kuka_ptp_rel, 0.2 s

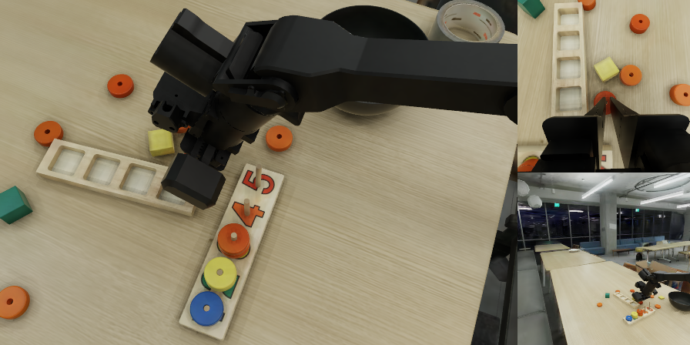R joints -16 140 122 -43 -1 -1, 564 -161 24, 46 -12 -88, -25 -97 0, 6. Camera 456 129 549, 4 -44 -89, -100 -9 -1

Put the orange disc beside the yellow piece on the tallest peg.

PTP_REL {A1 -0.30, A2 0.48, A3 0.86, A4 -0.38, A5 -0.14, A6 -0.26}
GRIP(8.4)
